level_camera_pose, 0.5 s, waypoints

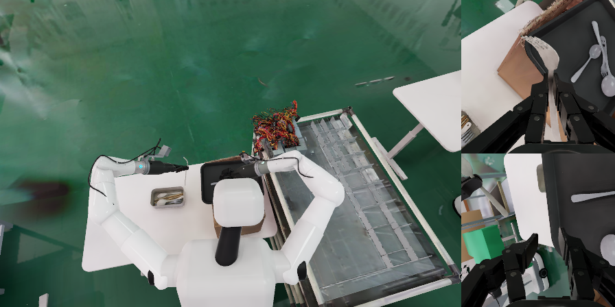R -64 1172 568, -79 61 9, 61 79 -8, 24. L -256 1163 628, 66 67 34, 72 -43 -54, 6. Camera 1581, -1 85 52, 100 2 0
R484793392421561509561579492024 L436791407566567534572457446006

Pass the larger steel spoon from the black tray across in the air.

R492800390453588506576543451025 L410814411533589532564504423000
